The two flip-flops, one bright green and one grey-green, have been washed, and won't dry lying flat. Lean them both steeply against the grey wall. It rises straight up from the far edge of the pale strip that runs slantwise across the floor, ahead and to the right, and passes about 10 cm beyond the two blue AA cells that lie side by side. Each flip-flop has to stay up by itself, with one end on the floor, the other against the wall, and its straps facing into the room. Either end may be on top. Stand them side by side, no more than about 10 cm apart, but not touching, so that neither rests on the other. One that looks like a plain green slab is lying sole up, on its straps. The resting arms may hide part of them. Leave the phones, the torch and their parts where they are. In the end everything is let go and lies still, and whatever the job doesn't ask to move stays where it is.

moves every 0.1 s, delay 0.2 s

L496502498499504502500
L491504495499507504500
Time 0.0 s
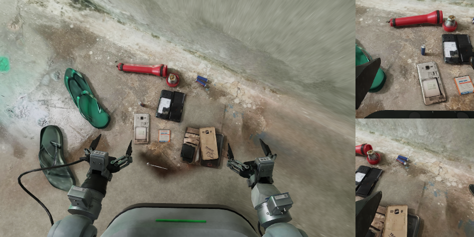C584 R548669255489558581599501512102e576593110 L448672256511557581599502485102e420595112

L482508492498511508500
L478511489497515510500
L475510489498516511500
L475511488498516511500
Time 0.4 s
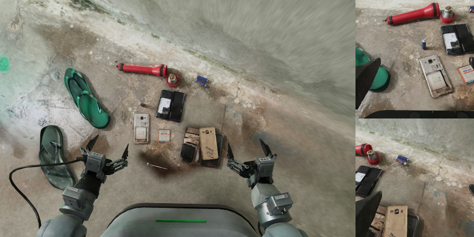C584 R548669255489558581599501512102e576593110 L442675252520561577593513466102e409590115

L476512487497516511500
L475511488497516511500
L476510488497516510500
L475511488497516510500
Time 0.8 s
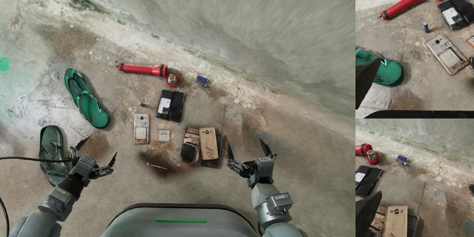C584 R548669255489558581599501512102e576593110 L432680247528567569579525444102e394582121

L475511488497516511500
L475511488497516511500
L476511488497516510500
L476511488497516511500
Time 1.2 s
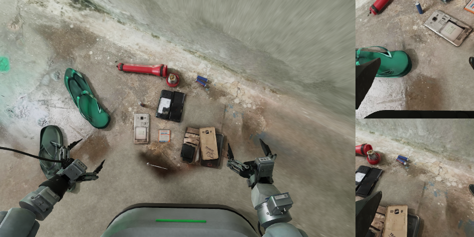C584 R548669255489558581599501512102e576593110 L424683243532573560561532428102e384575127

L476511488497516511500
L477510488497516510500
L475511488497516510500
L475511488497516510500
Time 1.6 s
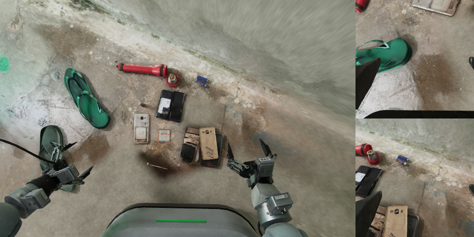C584 R548669255489558581599501512102e576593110 L414688239534580550536537415102e375568135

L475511488497516511500
L476510488497516511500
L477510488497516510500
L477510488497516510500
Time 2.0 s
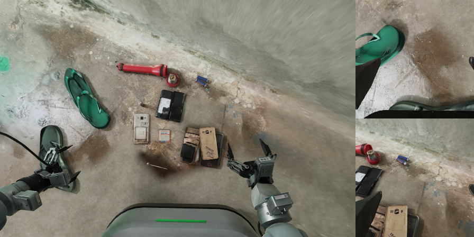C584 R548669255489558581599501512102e576593110 L404692234531587539508538408102e369562143

L476511488497516510500
L478511487497516510500
L477511487497516510500
L478511486497516510500
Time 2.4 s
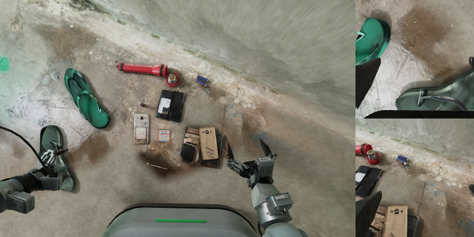C584 R548669255489558581599501512102e576593110 L393696230525593528477534409102e365557152

L477511487497516510500
L478511486496516510500
L478510487496516510500
L478510489497516510500
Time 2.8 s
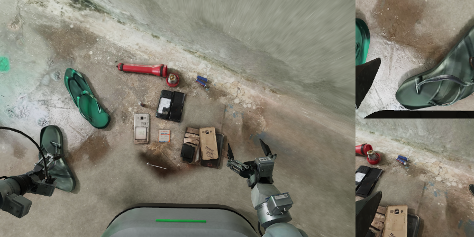C584 R548669255489558581599501512102e576593110 L383701225516597519451524416102e362553160

L477510489497516510500
L479509489498514509500
L487506493499508505500
L490505493498507504500
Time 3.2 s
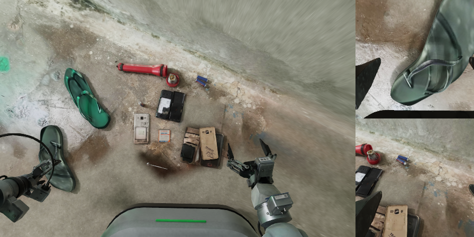C584 R548669255489558581599501512102e576593110 L374704221506599514431514429102e361551166

L488504495499508505500
L489504495499507505500
L491504496499506504500
L494503497499504503500
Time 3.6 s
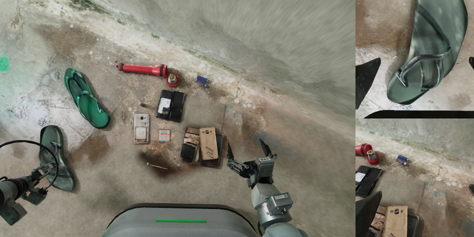C584 R548669255489558581599501512102e576593110 L370706219501599512424509436102e361552167

L494503496499504503500
L495503496499504502500
L494503496499504502500
L494503497499504502500
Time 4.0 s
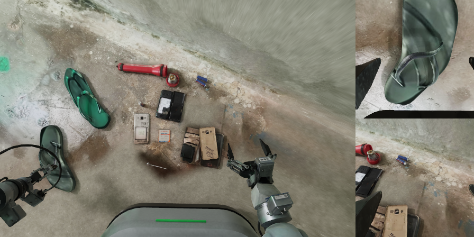C584 R548669255489558581599501512102e576593110 L368707218498599511420505441102e361553167

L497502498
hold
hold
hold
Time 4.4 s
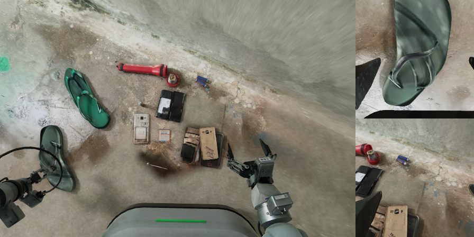C584 R548669255489558581599501512102e576593110 L366707218497599511418503444102e361555166

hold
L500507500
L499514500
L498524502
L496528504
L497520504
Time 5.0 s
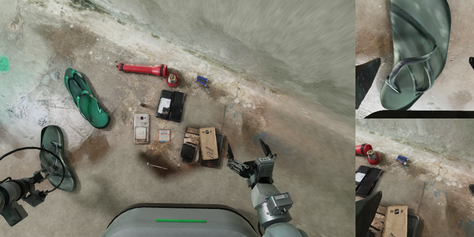C584 R548669255489558581599501512102e576593110 L366713217497599510417503444102e363561162

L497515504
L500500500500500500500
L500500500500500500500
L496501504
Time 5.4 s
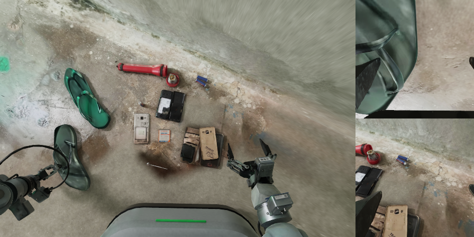C584 R548669255489558581599501512102e576593110 L366718217497599510417503444102e365569159

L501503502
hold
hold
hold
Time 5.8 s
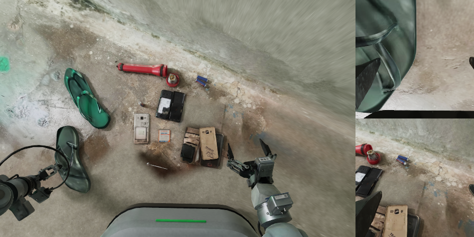C584 R548669255489558581599501512102e576593110 L366718218496599510417502444102e365567160

L500493500
L501486499
L507479500
L514476499
L526485499500502500500
L533496499
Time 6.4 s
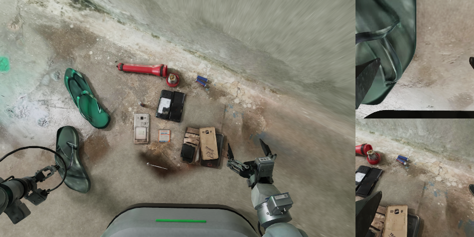C584 R548669255489558581599501512102e576593110 L367711217496599510417502444102e363562161

L537504500500502499500
L535506502
L523513503
L511520504
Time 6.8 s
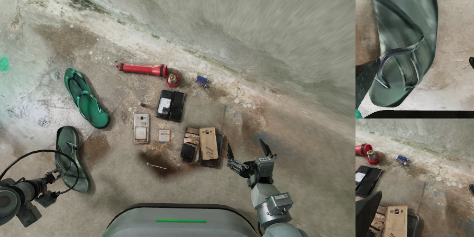C584 R548669255489558581599501512102e576593110 L379711217495599510416501446102e364564160

L499523503
L497522502
L497514501
L498511501
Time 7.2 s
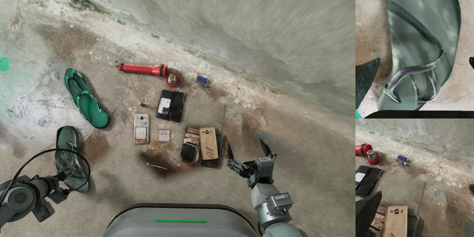C584 R548669255489558581599501512102e576593110 L382720218496599510415502447102e368574157

L499512502
L500512500
L499509500
L499507501
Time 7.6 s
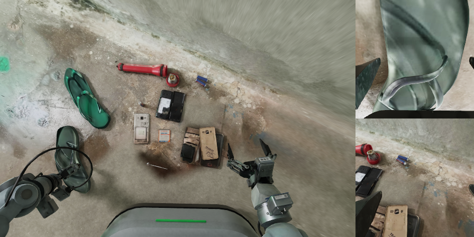C584 R548669255489558581599501512102e576593110 L382724218496599510415502447102e370579157

L500507501
L500507500
L500507500
L500506500
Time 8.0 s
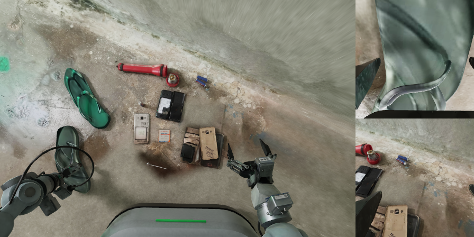C584 R548669255489558581599501512102e576593110 L381727219496599510416502447102e371582157

L500503500500500500493
L500501500500500500493
L501500500500500500486
L501500499500500500486
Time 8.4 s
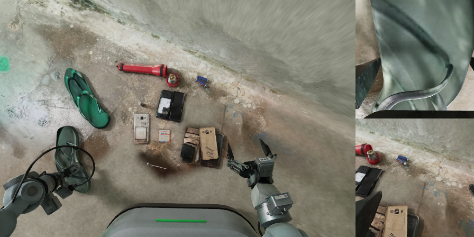C584 R548669255489558581599501512102e576593110 L381729219496599510416502447097e372583157

L500500499500500500486
L500500499500500500486
L500500499500500500486
L500500499500500500493
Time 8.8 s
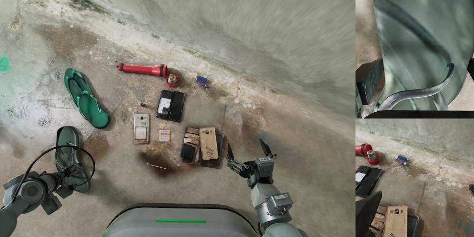C584 R548669255489558581599501512102e576593110 L381728219496599510416502447089e372583157

L500500499500500500493
L500500499500500500493
hold
hold
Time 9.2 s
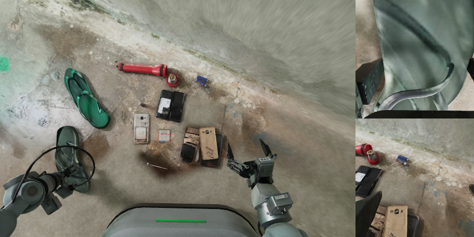C584 R548669255489558581599501512102e576593110 L381728219496599511416502447089e371582157

hold
L500493499
L500486499
L500474503
L500465506
L502463508501500499490
L505464509501499498490
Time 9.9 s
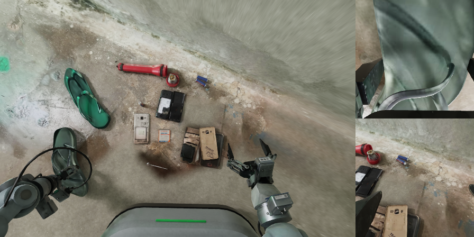C584 R548669255489558581599501512102e576593110 L381719218496599509416502446089e368574158

L508467516501497497490
L510470521501495495490
L513477528501492493490
L514482532501491492490
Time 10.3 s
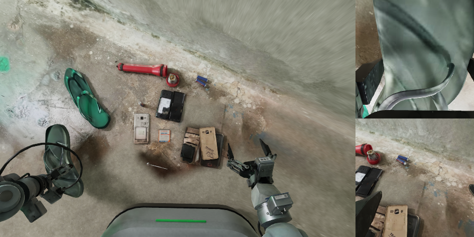C584 R548669255489558581599501512102e576593110 L385706223502600509420507440089e363564162

L516485535501490491490
L513486536501489491490
L513487537501489492490
L513487537501489492490
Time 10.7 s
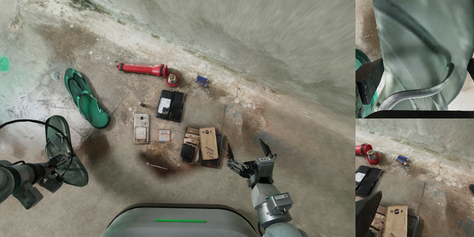C584 R548669255489558581599501512102e576593110 L392700234514599508432516428089e364566163

L515486536501489491490
L513487534500489491490
L513487535501489491490
L514488535501489491490
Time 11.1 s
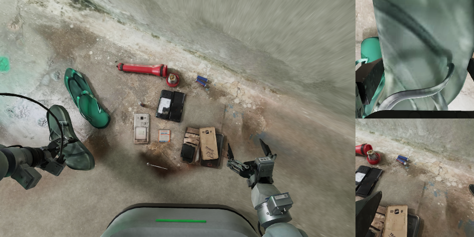C584 R548669255489558581599501512102e576593110 L399696245524596510446522419089e366574164

L514488534500489491490
L514487535501489492490
L513487535501489492490
L515487533500489491490
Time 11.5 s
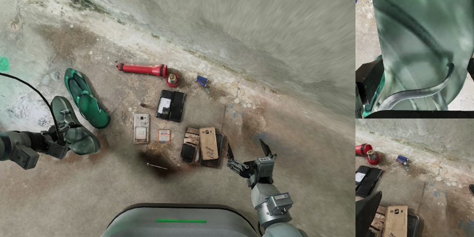C584 R548669255489558581599501512102e576593110 L407691259536592515465528411089e370583168

L514487534500489491490
L514487534501489491490
L514487534500488491490
L514487533500489491490
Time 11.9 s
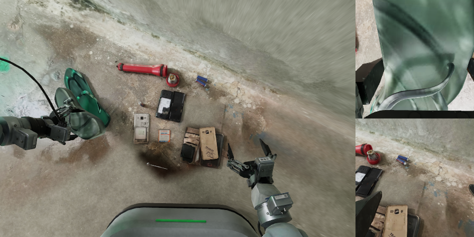C584 R548669255489558581599501512102e576593110 L413687269544587520482530407089e373590172

L514486534501489491490
L514487533500489491490
L514487534500489491490
L514486535501488491490
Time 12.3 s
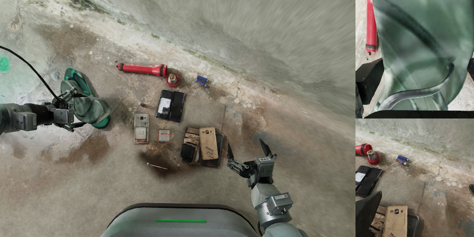C584 R548669255489558581599501512102e576593110 L421682281552581526501530404089e378597176

L515486533500488491490
L515485534500489491490
L514484535501489490490
L514485534501489490490
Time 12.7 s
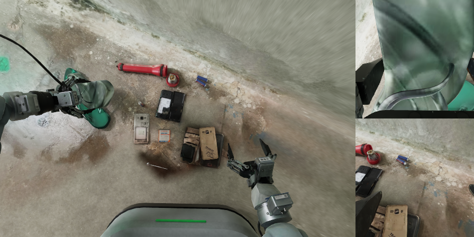C584 R548669255489558581599501512102e576593110 L428678293557575534521527406089e383603182

L514487534500488491490
L514486534500488491490
L515486534501489490490
L514487534501489490490
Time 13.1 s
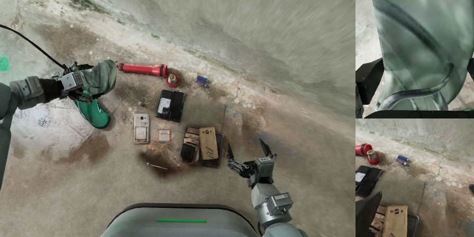C584 R548669255489558581599501512102e576593110 L435673306561567543540521411089e389609187

L514488534500488491490
L514488535500488491490
L516488535501489490490
L515489534501488490490
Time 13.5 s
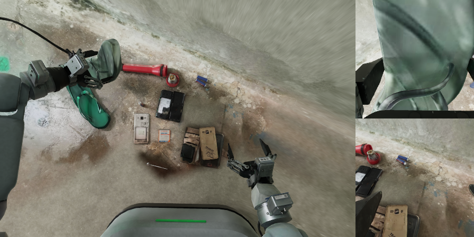C584 R548669255489558581599501512102e576593110 L442670318561559552556514419089e397614192

L514490534500488490490
L515490534500488490490
L515490535500488490490
L516491534500489490490
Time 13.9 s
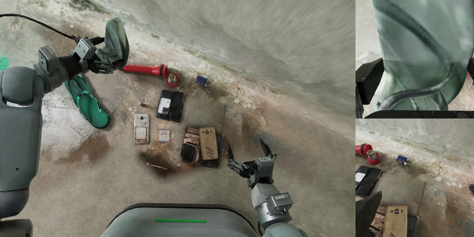C584 R548669255489558581599501512102e576593110 L450667331559551562571504430089e407619197

L514490534500488490490
L514490534500488490490
L515491533501489490490
L515491534500488490490
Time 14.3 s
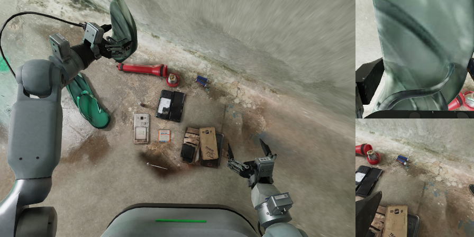C584 R548669255489558581599501512102e576593110 L457665344554544571582492443089e419622203

L515493533499488490490
L516494533500489490490
L511508528499491493490e513495519
L509519522497493496490e505493520
